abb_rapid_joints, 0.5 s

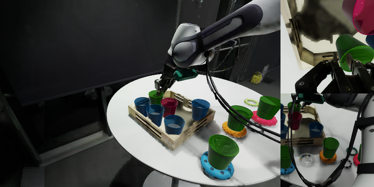R joints -2 56 14 -73 -4 142 4, 805 148 79, 24 20 -95, -12 98 17, 27. Camera 286 563 448, 76 -42 -49, -51 -86 -4
MoveAbsJ [-1.8,56.0,14.2,-73.3,-4.3,142.2,3.6], vmax, fine, tool0;
g_MoveTo 26.9;

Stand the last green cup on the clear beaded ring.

MoveAbsJ [-0.6,56.7,12.8,-73.2,-5.5,143.7,4.6], vmax, fine, tool0;
g_MoveTo 27.1;
